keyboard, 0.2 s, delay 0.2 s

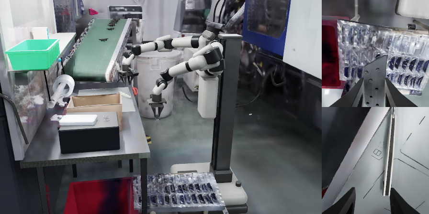R -225 543 1944, 1 100 1, -76 1 -65, 37. L -23 642 1621, 1 100 1, 98 -1 21, 21. Camera 628, 0 34 94, 100 0 0

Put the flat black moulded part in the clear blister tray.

R> f5 L> d1 f15 s5 x21
